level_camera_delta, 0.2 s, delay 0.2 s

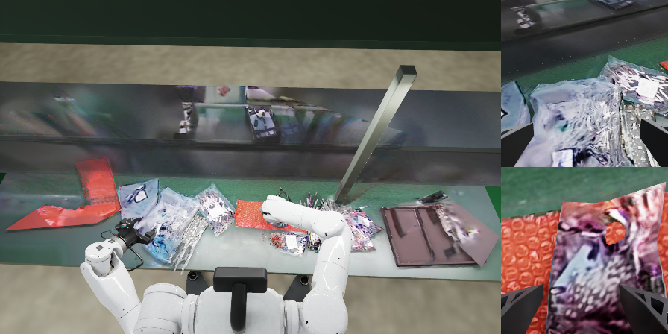R 111 1359 586, 9 95 31, 96 -1 -27, 58. L -433 1146 464, 32 58 75, 91 2 -41, 90. Camera 1387, -1 84 54, 100 1 0

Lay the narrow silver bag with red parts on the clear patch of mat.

R501509500500500500501
